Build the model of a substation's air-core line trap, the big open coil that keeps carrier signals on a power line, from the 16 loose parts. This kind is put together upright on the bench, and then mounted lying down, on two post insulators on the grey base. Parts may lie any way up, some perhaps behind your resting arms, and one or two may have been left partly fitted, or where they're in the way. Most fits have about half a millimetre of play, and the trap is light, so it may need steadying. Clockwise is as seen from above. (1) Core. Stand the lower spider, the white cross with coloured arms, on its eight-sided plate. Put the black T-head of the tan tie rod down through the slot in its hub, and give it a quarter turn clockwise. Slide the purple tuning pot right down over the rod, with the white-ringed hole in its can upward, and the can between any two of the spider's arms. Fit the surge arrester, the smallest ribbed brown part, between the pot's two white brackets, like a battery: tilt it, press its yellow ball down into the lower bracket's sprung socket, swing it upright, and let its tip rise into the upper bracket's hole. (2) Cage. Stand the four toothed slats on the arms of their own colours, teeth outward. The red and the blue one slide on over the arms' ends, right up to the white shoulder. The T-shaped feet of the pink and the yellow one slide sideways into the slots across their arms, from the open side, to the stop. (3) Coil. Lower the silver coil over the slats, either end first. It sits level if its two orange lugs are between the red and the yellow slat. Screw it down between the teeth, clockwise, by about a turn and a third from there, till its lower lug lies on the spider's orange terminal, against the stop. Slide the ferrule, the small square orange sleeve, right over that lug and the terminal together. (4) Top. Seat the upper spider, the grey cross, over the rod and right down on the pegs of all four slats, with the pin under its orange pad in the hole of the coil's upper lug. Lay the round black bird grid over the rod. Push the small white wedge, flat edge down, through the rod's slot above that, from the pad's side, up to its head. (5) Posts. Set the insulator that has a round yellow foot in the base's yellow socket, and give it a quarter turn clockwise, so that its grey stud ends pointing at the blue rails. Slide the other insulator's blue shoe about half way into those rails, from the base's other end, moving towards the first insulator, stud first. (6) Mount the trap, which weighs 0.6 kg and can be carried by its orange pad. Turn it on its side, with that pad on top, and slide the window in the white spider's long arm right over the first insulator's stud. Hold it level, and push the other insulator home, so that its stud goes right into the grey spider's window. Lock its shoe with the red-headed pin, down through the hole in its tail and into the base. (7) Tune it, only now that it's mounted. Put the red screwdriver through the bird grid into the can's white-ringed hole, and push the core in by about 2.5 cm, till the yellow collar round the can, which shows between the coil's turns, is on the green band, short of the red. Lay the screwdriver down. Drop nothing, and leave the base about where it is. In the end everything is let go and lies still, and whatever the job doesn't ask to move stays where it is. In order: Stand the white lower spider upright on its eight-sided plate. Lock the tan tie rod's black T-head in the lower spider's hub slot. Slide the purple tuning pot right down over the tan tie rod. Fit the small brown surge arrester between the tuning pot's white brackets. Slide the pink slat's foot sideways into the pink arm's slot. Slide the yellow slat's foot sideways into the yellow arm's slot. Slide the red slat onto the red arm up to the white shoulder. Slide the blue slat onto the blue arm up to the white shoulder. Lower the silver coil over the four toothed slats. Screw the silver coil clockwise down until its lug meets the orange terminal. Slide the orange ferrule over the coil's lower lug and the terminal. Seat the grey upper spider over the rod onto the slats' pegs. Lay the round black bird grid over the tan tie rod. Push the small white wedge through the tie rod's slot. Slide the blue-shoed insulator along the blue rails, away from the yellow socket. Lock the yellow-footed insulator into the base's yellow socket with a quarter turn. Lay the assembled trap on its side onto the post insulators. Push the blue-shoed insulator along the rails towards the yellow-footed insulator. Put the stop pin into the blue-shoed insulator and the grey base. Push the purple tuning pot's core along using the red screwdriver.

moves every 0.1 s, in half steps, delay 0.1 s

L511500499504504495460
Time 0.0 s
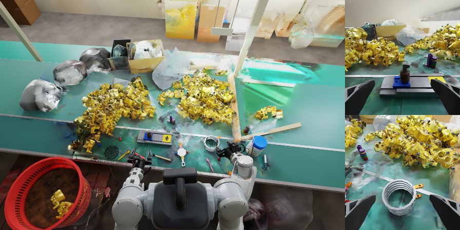C557 R574780373476559577596502529083e565768255 L448781368509529595599501490082e439754228

L520500498508510490460
L540504494513524479471
L553506494522534474490
L558510492529546472500
L561510493533556471500
